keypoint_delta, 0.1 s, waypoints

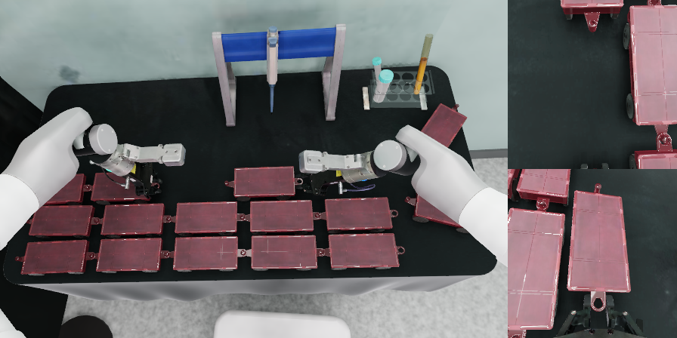R 60 841 329, -71 70 11, 0 -15 99, 18. L -312 847 330, 23 97 0, 0 0 -100, 18. Camera 886, -6 92 40, 100 7 0

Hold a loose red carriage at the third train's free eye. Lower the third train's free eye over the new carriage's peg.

R465498502499496518499502482 L492500498500500521499500484
